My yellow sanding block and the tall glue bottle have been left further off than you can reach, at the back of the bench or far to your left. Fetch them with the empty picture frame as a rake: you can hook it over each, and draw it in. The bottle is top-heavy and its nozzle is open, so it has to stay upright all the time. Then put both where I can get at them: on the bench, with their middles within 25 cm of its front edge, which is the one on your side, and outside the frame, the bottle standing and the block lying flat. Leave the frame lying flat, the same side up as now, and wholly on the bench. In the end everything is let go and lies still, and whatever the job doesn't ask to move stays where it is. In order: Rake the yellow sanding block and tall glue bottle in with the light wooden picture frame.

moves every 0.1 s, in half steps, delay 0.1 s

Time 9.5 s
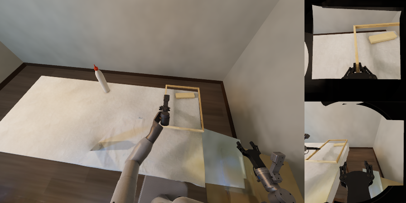C557 R637683299499526597600504500072e591711188 L528721384511564576599499486012e474694272

L501496518
L499496518500502502490
L501496518
L501496516
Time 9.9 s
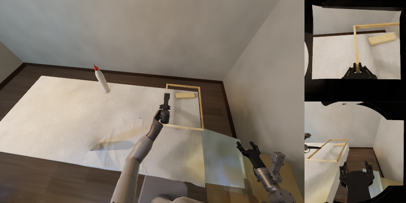C557 R637683299499526597600504500072e591711188 L529721387512564576599500485012e475691274

L499496510
L500496504
L502498502
hold
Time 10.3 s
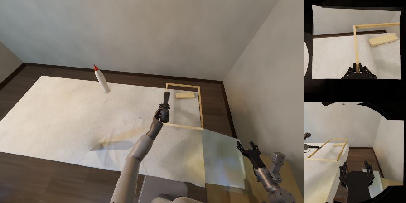C557 R637683299499526597600504500072e591711188 L529721388512564576599500485012e475690275

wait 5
L499504508500504500490
L497510516500510500490
L491530513
L490550507
L494556494
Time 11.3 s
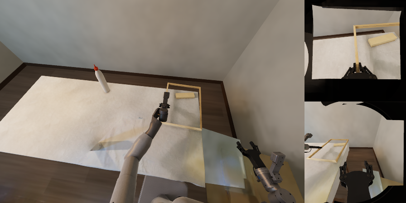C557 R637683299499526597600504500072e591711188 L529724391515563576598500480012e473689276

L489554489
L474532478
L456516469
L449504468500502500490
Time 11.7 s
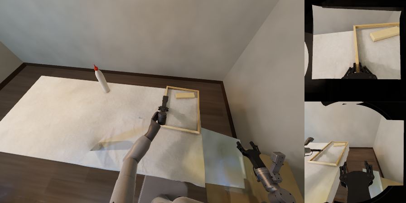C557 R637683299499526597600504500072e591711188 L526732388515563576598500480012e470692273

L450500470
L448500470500504500490
L445502468500504500490
L439502465500504500490
